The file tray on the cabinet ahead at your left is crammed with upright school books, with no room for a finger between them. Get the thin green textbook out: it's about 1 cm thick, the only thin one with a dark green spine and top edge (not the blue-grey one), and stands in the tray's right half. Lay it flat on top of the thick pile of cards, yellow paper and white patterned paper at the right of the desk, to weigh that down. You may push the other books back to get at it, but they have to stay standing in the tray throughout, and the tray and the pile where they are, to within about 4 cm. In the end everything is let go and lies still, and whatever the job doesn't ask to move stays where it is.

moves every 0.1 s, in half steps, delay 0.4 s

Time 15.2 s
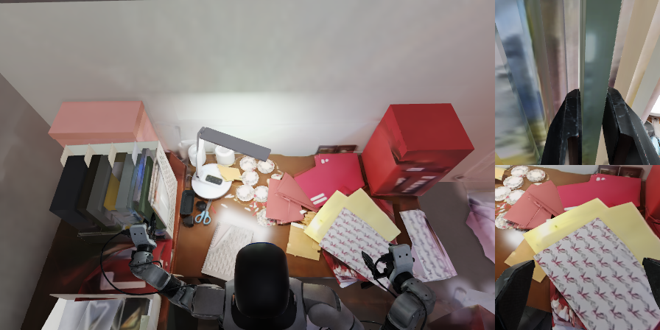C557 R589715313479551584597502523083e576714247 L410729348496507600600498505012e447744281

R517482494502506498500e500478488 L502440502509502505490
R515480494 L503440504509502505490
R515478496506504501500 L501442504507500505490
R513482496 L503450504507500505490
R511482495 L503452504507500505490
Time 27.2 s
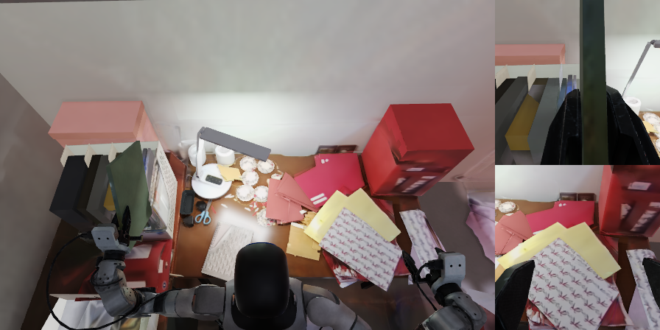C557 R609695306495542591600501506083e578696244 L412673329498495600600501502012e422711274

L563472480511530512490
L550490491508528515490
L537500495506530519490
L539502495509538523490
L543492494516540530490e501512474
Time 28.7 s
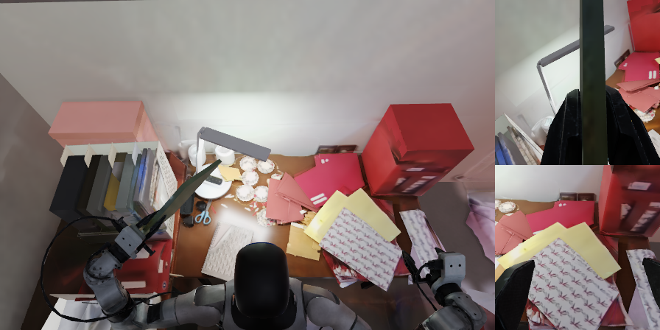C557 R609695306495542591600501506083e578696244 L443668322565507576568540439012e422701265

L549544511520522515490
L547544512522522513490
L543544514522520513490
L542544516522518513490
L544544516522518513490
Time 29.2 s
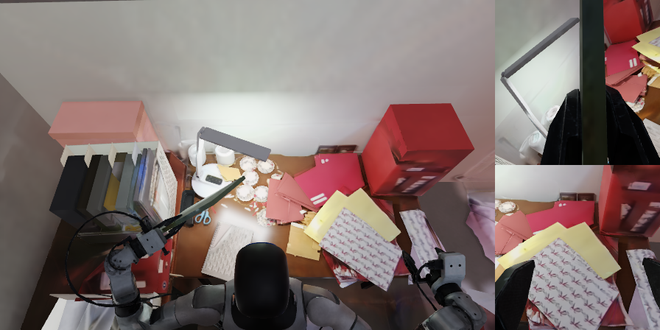C557 R609695306495542591600501506083e578696244 L454680323577512562549551429012e422709264

L544544518522518513490
L544544518523520511490
L544544518523518511490
L546544518523518509490
L553536523521514507490
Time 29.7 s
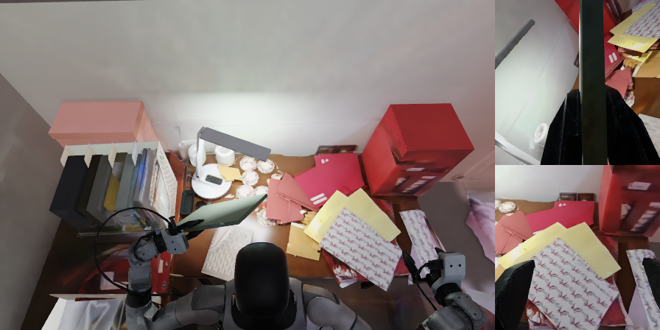C557 R609695306495542591600501506083e578696244 L466694325586518548527562427012e423715266

L563526527522512505490
L569520527520510503490e504512549
L548508521516506498490e505514537
L549504523515504496490
L557502530515502496490
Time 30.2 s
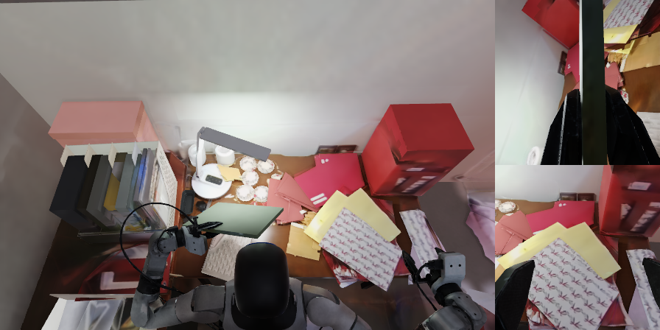C557 R609695306495542591600501506083e578696244 L477707327590525535507571430012e424718271

L572500532519504496490
L555498526515502494490
L555502526513502496490
L562500531515504494490
L576498532519506494490
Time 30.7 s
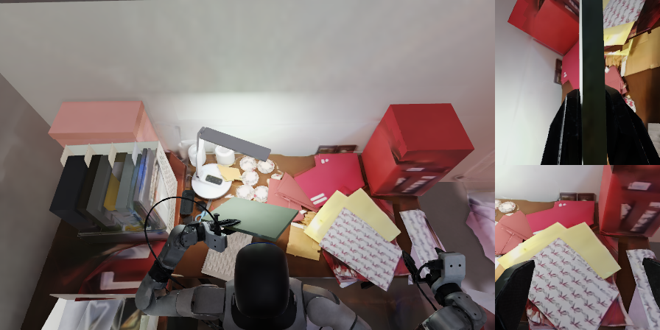C557 R609695306495542591600501506083e578696244 L491713331591528530498576435012e425719281

L557496526515504494490
L555502528514502498490
L562498533517502496490
L578494533521504495490
L559490526519502494490
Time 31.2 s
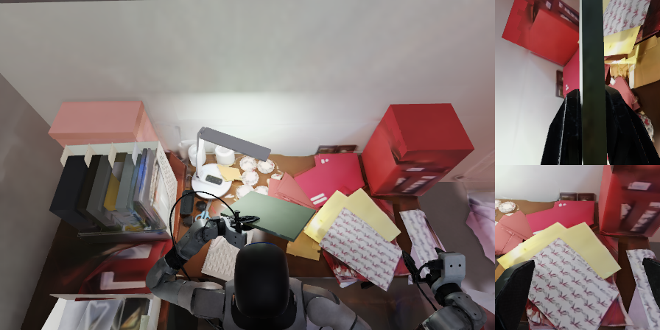C557 R609695306495542591600501506083e578696244 L505717335593528525492580440012e430722293

L560490520517504494490
L569482515519508492490
L587476510524512489490
L566474507522508489490
L564476505521508491490
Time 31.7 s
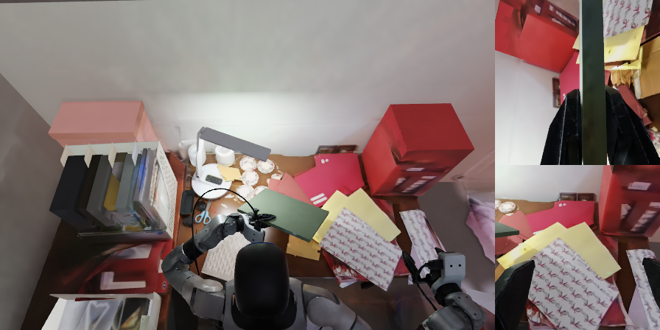C557 R609695306495542591600501506083e578696244 L517724339592532522486581444012e439726303

L570472501521510491490
L589466496524514487490
L569462495520512487490
L569466497520510487490
L575466498520512487490
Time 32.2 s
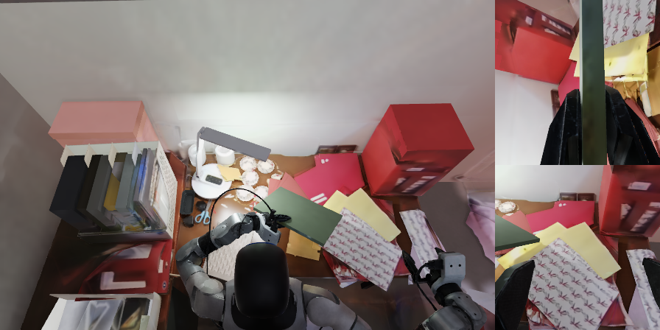C557 R609695306495542591600501506083e578696244 L531727339593532517480584450012e448728310

L592464492522516485490
L570460491520514485490
L570466493518510486490
L575468494516510486490
L592466488518512486490
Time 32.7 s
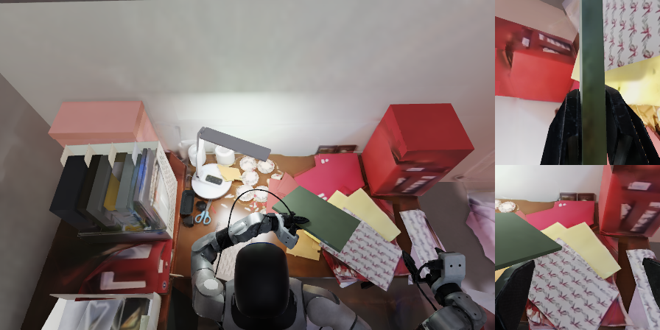C557 R609695306495542591600501506083e578696244 L546729337594532511475587458012e460728315

L570460487516512486490
L568470489512508487490
L572476490508504489490
L579478486508502489490
L579482480508504489490
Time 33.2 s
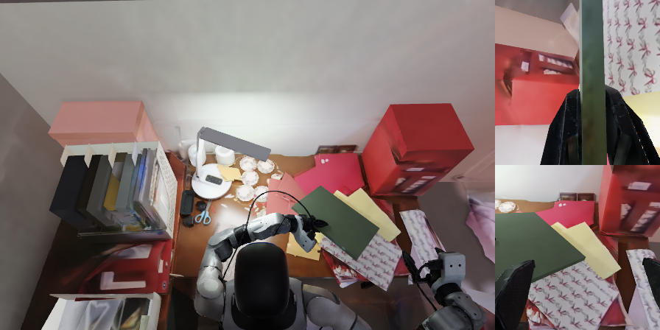C557 R609695306495542591600501506083e578696244 L561731334595532504471590467012e473725318

L575486484506502489490
L566488487506502489490
L546494490506502489490
L531494494506502487490
L523494493504502486490
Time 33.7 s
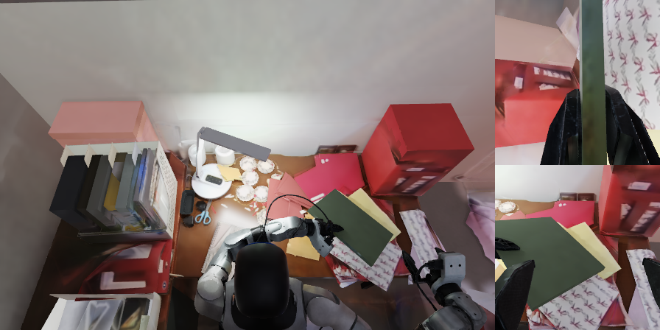C557 R609695306495542591600501506083e578696244 L574735332594534503468590470012e485722316

L522480489504504486490
L520478487502504486490
L516482484502504486490
L516484484502504488490
L516488486502504488490
